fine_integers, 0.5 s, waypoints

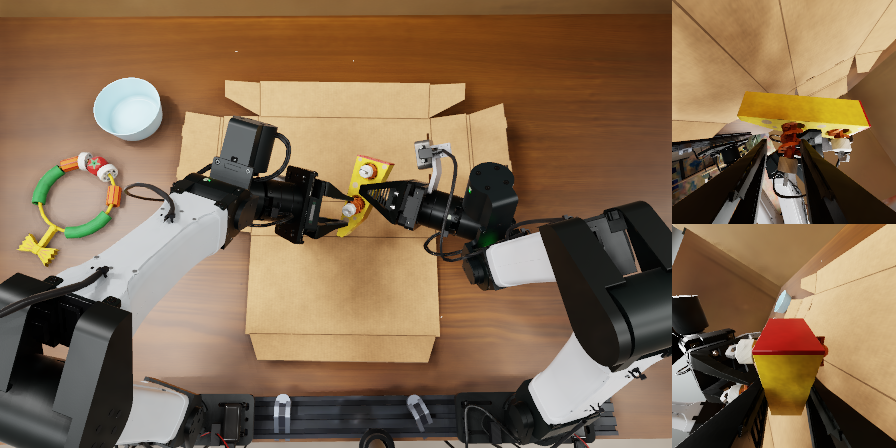R 336 -27 110, 38 90 -20, 39 -36 -85, 32. L 297 18 128, 9 -80 -59, 88 -22 43, 35. Camera 65 30 788, 30 0 -95, -1 -100 0
33587,-2691,10954,-18200,-1062,-6586,3198,29707,1767,12750,19037,11914,-5010,3533

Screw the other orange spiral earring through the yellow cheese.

33747,-2759,10741,-18267,-965,-6674,1991,30078,1593,14658,21541,12464,-69,3603
